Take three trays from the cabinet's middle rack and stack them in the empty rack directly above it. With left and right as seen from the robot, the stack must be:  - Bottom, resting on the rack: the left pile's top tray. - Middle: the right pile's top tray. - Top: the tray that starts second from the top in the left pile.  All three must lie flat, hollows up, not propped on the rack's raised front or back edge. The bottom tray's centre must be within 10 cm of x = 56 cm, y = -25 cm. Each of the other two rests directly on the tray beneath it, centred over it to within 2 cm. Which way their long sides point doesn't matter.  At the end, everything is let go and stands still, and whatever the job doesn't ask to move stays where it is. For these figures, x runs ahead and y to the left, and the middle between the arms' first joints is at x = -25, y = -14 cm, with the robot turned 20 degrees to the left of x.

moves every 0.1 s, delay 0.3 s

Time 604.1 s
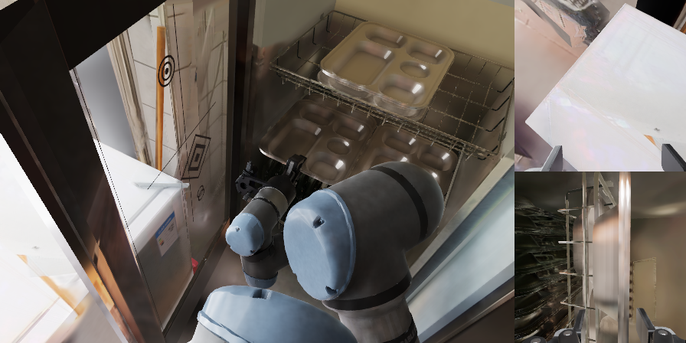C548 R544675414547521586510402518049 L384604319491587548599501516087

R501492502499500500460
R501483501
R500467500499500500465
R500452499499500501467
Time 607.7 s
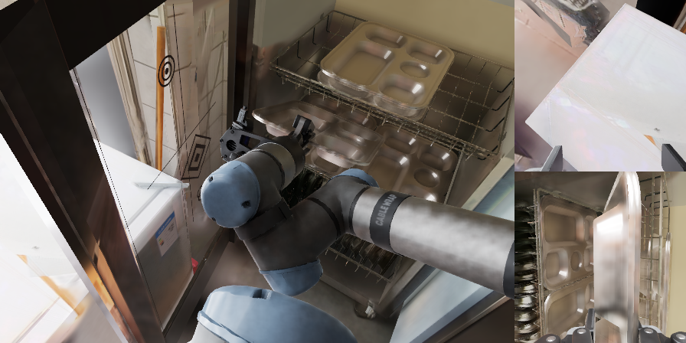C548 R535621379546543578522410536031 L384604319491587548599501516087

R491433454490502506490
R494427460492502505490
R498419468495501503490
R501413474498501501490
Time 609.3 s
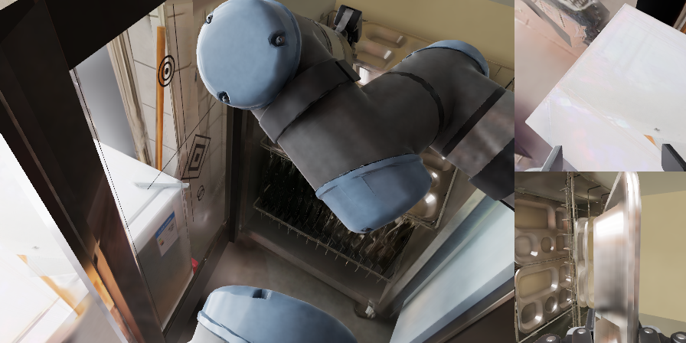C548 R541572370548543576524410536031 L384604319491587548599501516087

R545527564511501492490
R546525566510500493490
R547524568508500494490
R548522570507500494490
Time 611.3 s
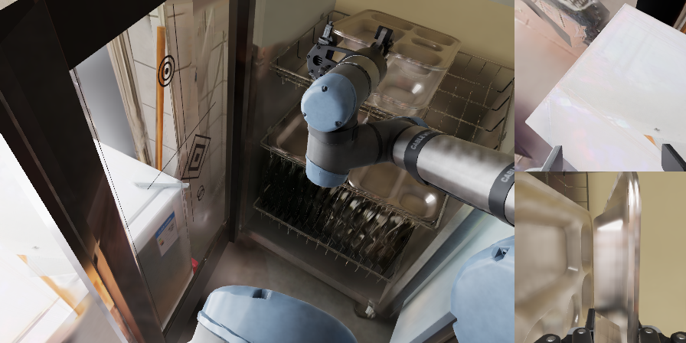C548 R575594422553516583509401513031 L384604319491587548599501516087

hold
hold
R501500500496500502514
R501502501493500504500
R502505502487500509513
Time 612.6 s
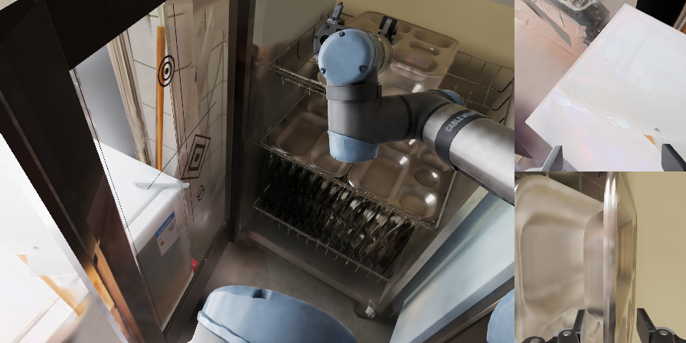C548 R575598423549543576523410536050 L384604319491587548599501516087

R487508478494500504500
R484502474497500503500
R500500500500500500500
R500500500
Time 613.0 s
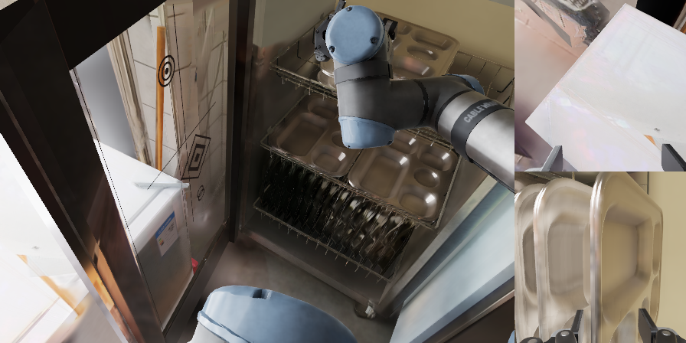C548 R573601420546554570529416546052 L384604319491587548599501516087

R503500505
R504500505
R502500503
R501501502
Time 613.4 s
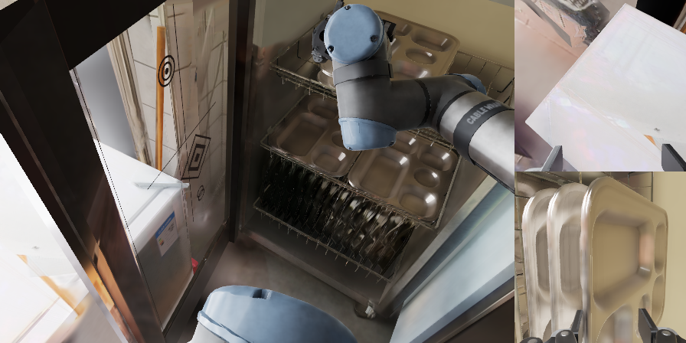C548 R572601418545556570530417547052 L384604319491587548599501516087

hold
hold
hold
hold
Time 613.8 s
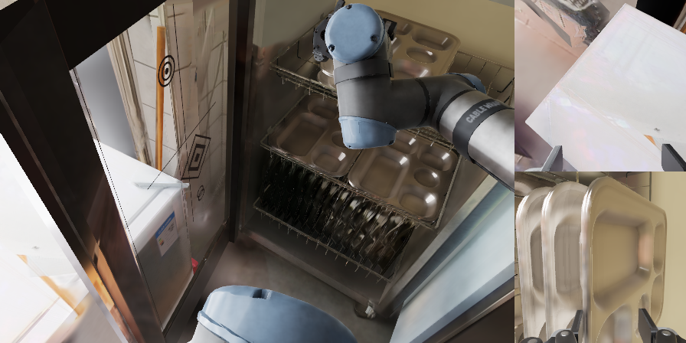C548 R573601419545555570530417546052 L384604319491587548599501516087

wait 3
R500501498
R499502497
R496503493499500501500
R494504489
R491501485
R489499482
R488498480
R490498484
R491496483
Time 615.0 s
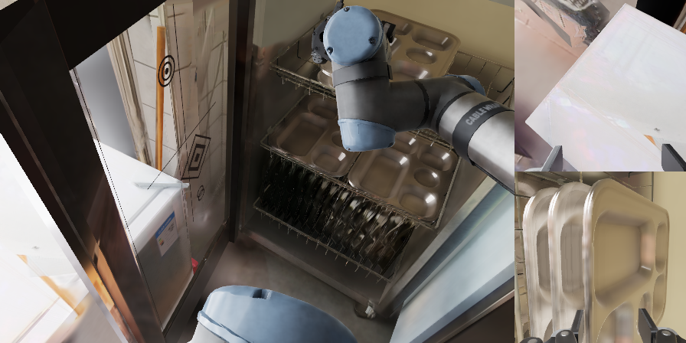C548 R572601418545556570530417547052 L384604319491587548599501516087

R491495483
R490493481
R490492480
R489492479
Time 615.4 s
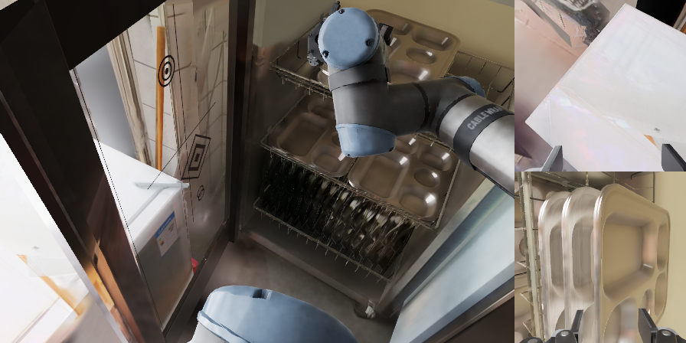C548 R569600414545556570530417547052 L384604319491587548599501516087

R491493483
R491493483501500500500
R491493482
R491492481
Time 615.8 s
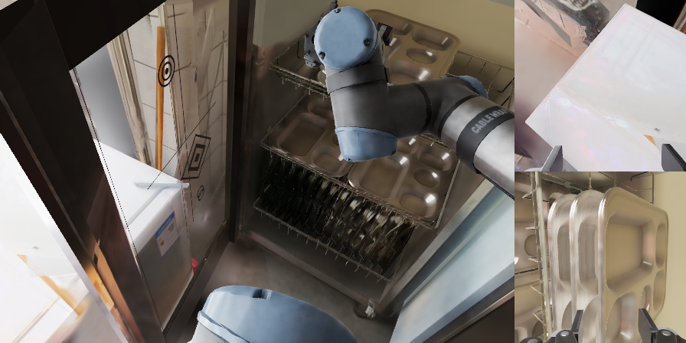C548 R567598409545556570530417547052 L384604319491587548599501516087

R490492480
R490492480500500499500
R491492481
R491492482
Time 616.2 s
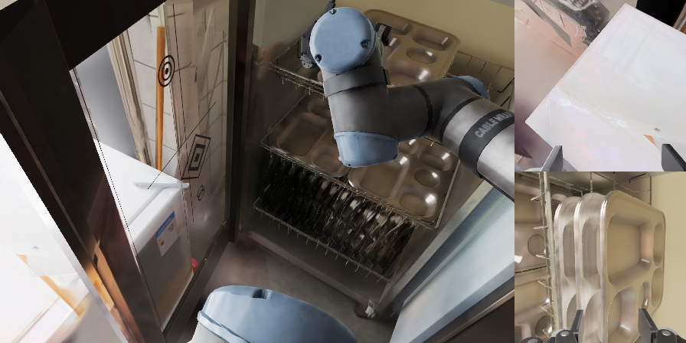C548 R565596405545555570531417546052 L384604319491587548599501516087

R494495486
R494495487
R495496488
R495496489501500500500
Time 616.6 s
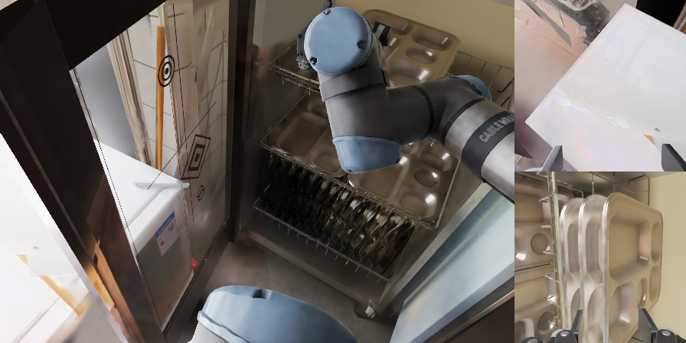C548 R563594401545555570530416546052 L384604319491587548599501516087

R495496489
R495496489
R495496490
R495497490
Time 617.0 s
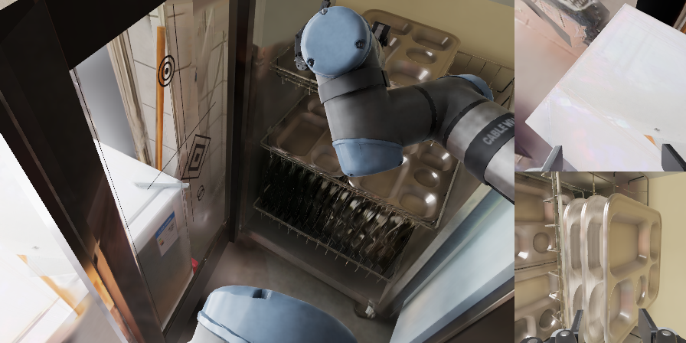C548 R562593398546554571530416545052 L384604319491587548599501516087

R496497491
R496498492
R497498493
R497498493
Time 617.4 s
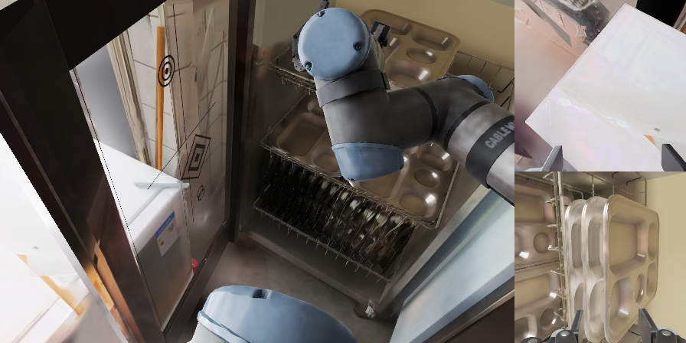C548 R561591396546554571530416545052 L384604319491587548599501516087

R497498494
R497498494
R498499496
R498499496
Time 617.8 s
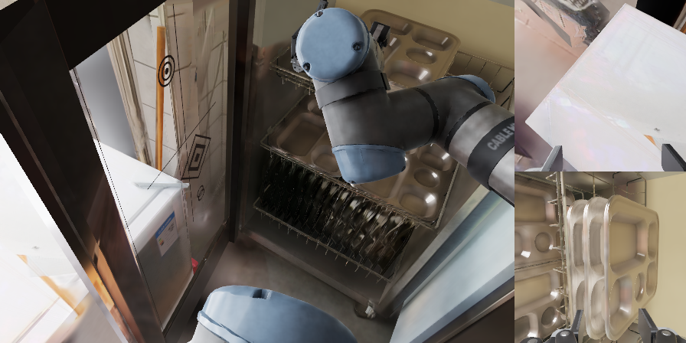C548 R560591394546554571530416545052 L384604319491587548599501516087

R498498496
R498498496
R498498496
R498498496500500499500
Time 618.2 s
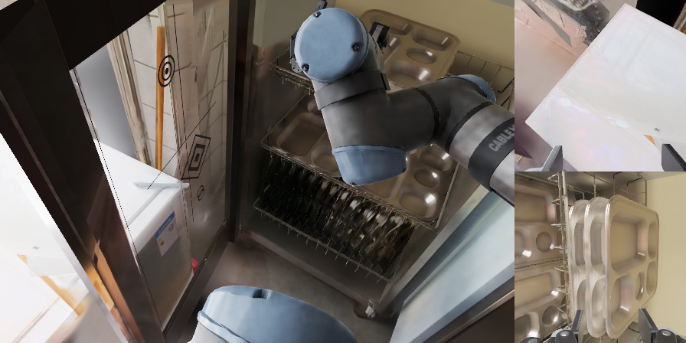C548 R559591394546554571530416545052 L384604319491587548599501516087

R498498496
R498498496
R498498496
R498498496
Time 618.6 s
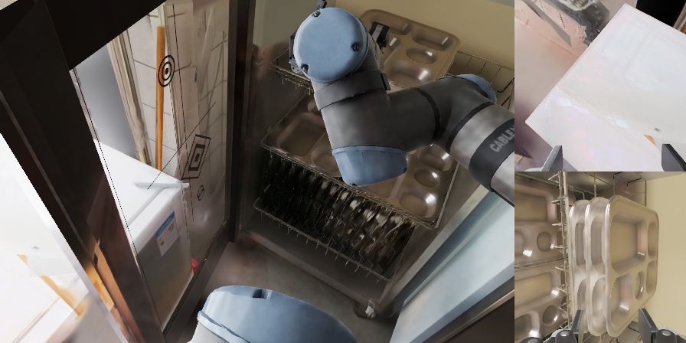C548 R559590393546554571530416545052 L384604319491587548599501516087

R498498496
R498499497
R499499497
R499500498
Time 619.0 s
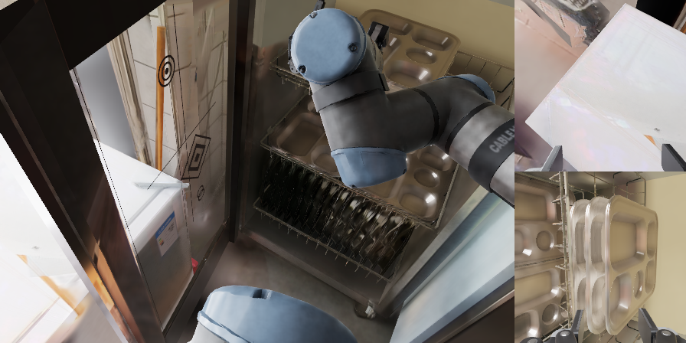C548 R559590392546553571529415545052 L384604319491587548599501516087

hold
hold
hold
hold
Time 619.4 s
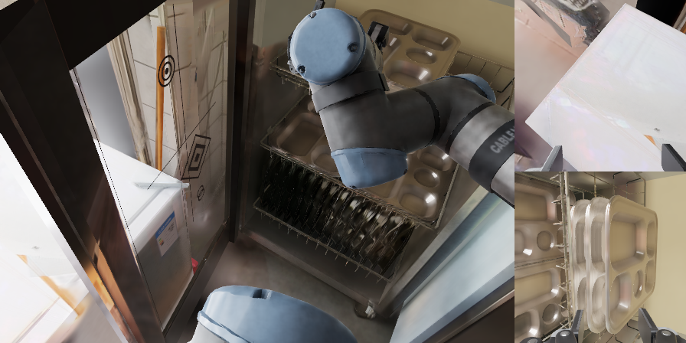C548 R559589392546553571529415545052 L384604319491587548599501516087

hold
hold
hold
hold
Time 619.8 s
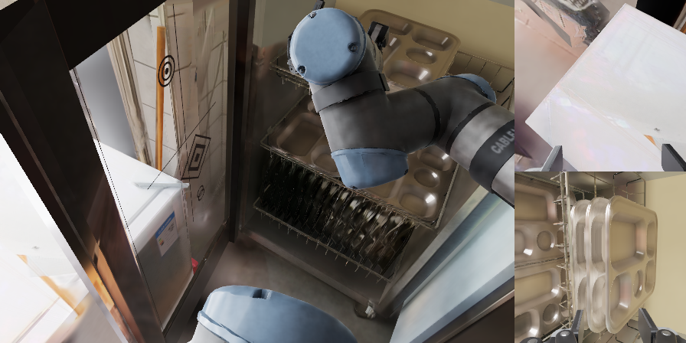C548 R558589391546553571529415545052 L384604319491587548599501516087

hold
hold
hold
hold
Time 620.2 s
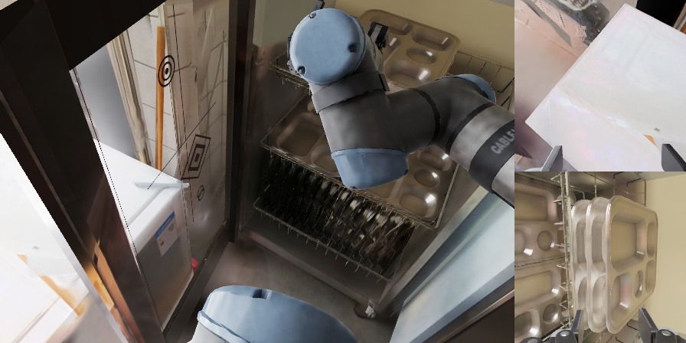C548 R558589391546553571529415545052 L384604319491587548599501516087

hold
hold
hold
hold
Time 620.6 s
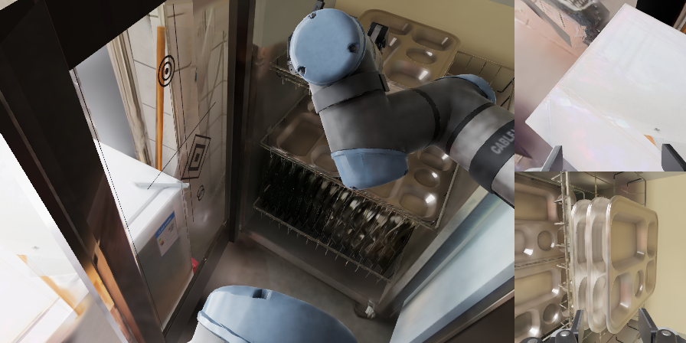C548 R558589391546553571529415545052 L384604319491587548599501516087

done
